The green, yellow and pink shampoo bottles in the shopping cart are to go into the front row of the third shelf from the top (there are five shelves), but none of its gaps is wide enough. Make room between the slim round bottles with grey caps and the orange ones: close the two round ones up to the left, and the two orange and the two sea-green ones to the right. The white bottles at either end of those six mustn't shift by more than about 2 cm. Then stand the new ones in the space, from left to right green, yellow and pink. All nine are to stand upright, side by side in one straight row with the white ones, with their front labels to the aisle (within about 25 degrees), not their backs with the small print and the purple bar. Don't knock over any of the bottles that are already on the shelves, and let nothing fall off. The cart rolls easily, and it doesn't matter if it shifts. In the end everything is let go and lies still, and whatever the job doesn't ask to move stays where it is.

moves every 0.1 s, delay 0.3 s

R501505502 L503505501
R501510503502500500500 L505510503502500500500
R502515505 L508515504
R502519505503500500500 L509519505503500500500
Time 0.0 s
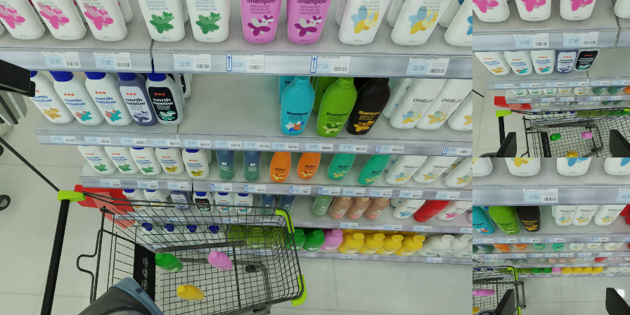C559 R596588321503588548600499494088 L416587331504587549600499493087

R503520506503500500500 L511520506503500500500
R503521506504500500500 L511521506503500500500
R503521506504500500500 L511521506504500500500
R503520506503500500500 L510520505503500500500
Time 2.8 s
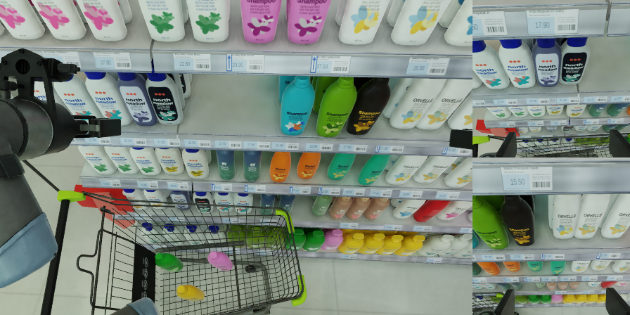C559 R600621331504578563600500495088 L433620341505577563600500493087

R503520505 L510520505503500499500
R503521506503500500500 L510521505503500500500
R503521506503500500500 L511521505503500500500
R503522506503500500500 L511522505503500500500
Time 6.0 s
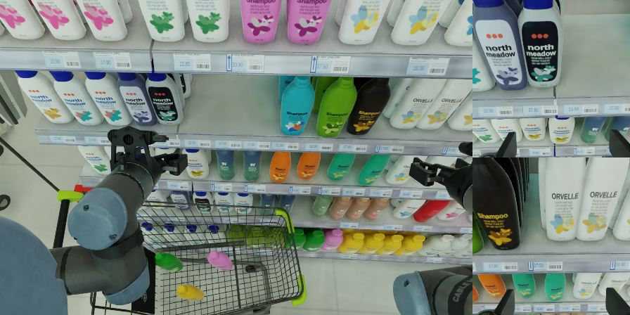C559 R605661343504562578600500495087 L453661352505562579600499494087

R503520505503500500500 L510520505
R503520505503500500500 L510519506503500500500
R503521505503500500500 L510520506503500500500
R503521506504500500500 L511521506504500500500
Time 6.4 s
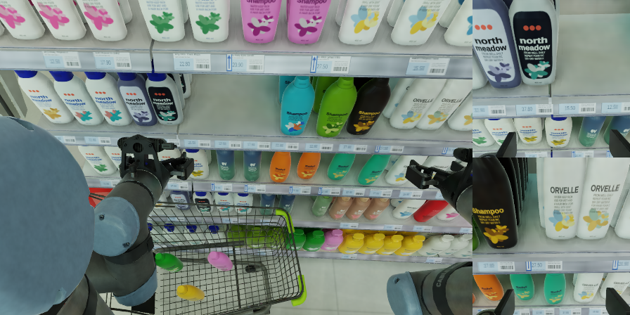C559 R606665345504560580600500495087 L456665353505560580600500494087

R503521506504500500500 L511521506504500500500
R503521506504500500500 L511521506504500500500
R503521506503500500500 L511521506503500500500
R503520506503500500500 L510519506503500500500
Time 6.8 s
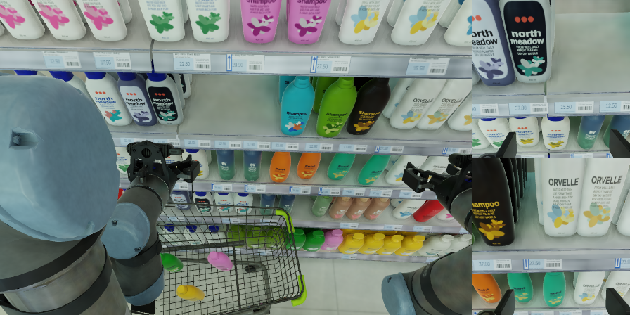C559 R606670346504558581600500495087 L458670354505558582600500494087

R503520506 L510520506503500500500
R503520506503500499500 L510520506503499500500
R503521506503500499500 L511521506503499499500
R503521506504500499500 L511521506503499499500
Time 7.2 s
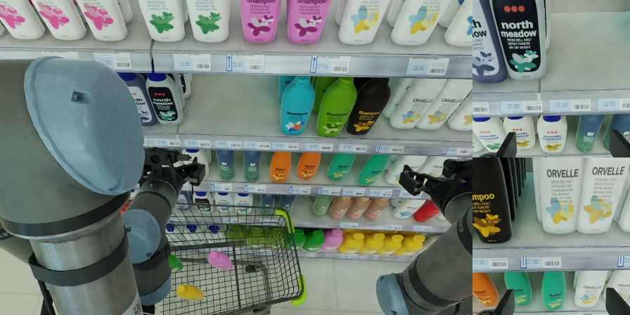C559 R607675348504556583600500495087 L461675356505555583600500494087

R503522506504500500500 L511521506503500499500
R503522506504500500500 L511521506504500500500
R503522506503500500500 L511521506504500500500
R503520505 L510520506503500500500
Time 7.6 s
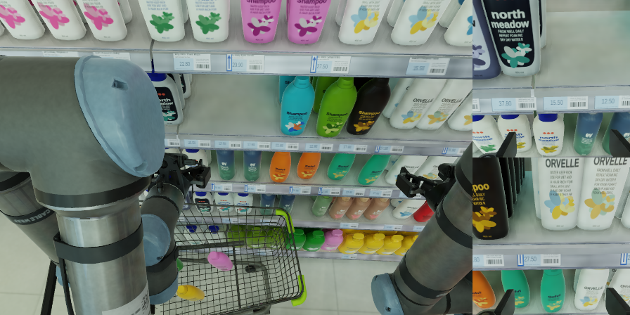C559 R608680349505553584600500495087 L463680357505553584600500494087

R503520506503500500500 L510520505503500500500
R503520506503500500500 L510520505503500500500
R503520506504500500500 L510521506503500500500
R503521506504500500500 L511521506503500500500
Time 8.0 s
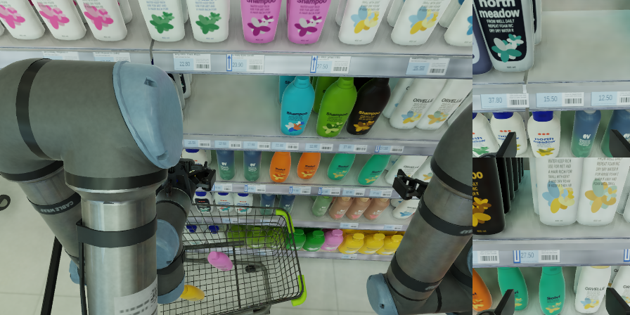C559 R608685350505551586600500495087 L466685358505551586600500494087

R503521506503500500500 L511521506504500500500
R503522506503500500500 L511521506504500500500
R503522506503500500500 L511522506504500500500
R503520505503500500500 L510520505503500499500
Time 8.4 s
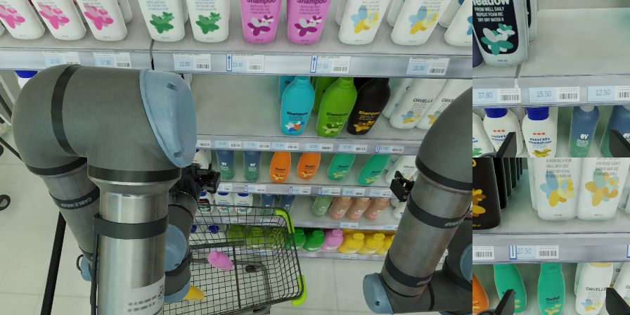C559 R609690352505548587600500495087 L469690360505548587600500494087

R503520505503500500500 L510520505503500499500
R503520505503500500500 L510520505
R503521506503500499500 L511521506503500500500
R503521506503500499500 L511521506503499500500
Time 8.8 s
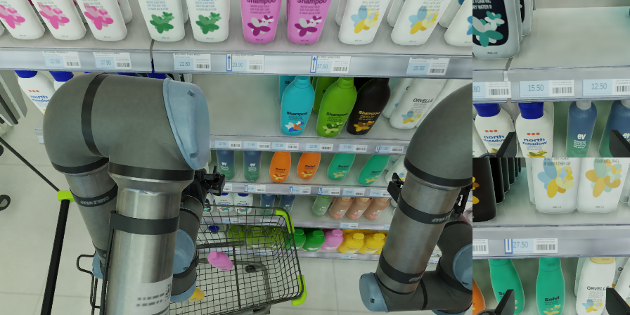C559 R610694353505547588600500495087 L471695361505546589600500494087

R503522506504500499500 L511521506504499500500
R503522506504500500500 L511521506504499500500
R503521506504500500500 L511521506504500500500
R502520505503500500500 L510520505503500500500
